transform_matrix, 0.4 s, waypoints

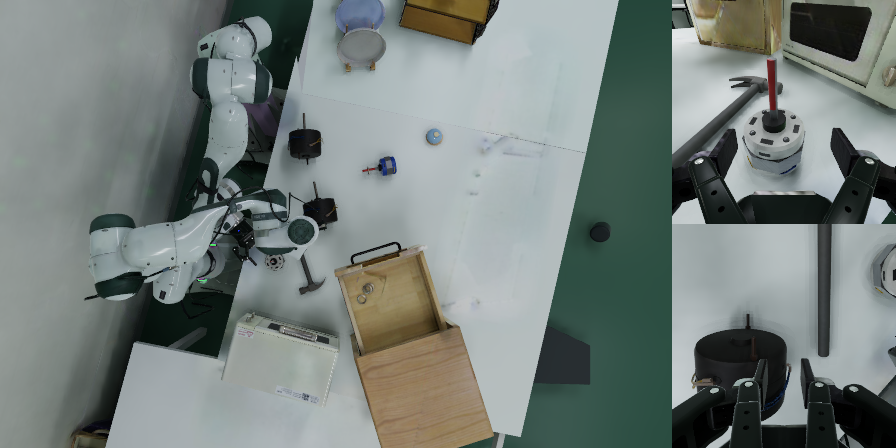R 394 -167 168, -3 4 -100, -87 -49 0, 30. L 260 -302 68, 79 -56 -26, -57 -82 1, 87. Camera 503 -193 1554, -1 5 -100, 97 25 0
right matrix: 0.487 -0.873 -0.029 0.394 -0.872 -0.488 0.043 -0.167 -0.052 0.004 -0.999 0.168; gripper: 0.030
left matrix: 0.220 -0.573 0.789 0.260 -0.138 -0.819 -0.557 -0.302 0.966 0.014 -0.259 0.068; gripper: 0.087

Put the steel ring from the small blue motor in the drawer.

right matrix: 0.922 -0.377 0.091 0.456 -0.388 -0.904 0.180 -0.044 0.014 -0.202 -0.979 0.161; gripper: 0.046
left matrix: 0.215 -0.567 0.795 0.257 -0.147 -0.823 -0.548 -0.284 0.965 0.001 -0.261 0.091; gripper: 0.088
